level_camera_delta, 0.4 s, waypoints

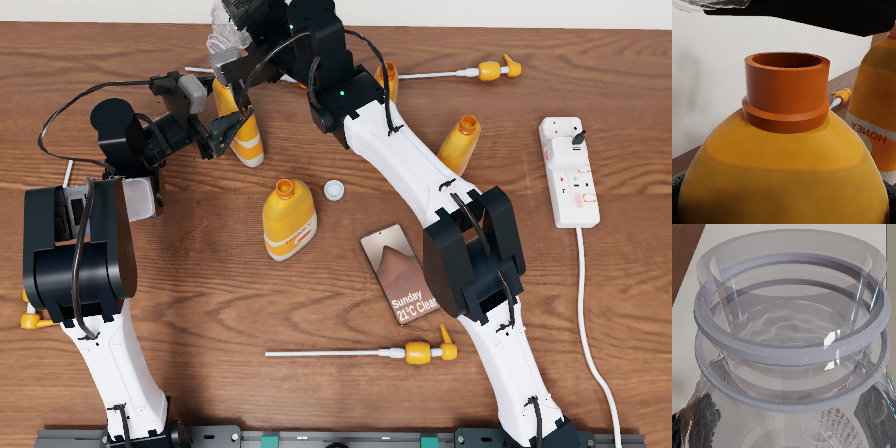R -126 651 564, -71 21 67, -20 -98 9, 69. L -149 759 501, 80 3 60, 60 -1 -80, 74. Camera 916, 2 93 36, 100 -2 0

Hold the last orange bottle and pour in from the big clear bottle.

R503514500499501497459 L500500500500500500459
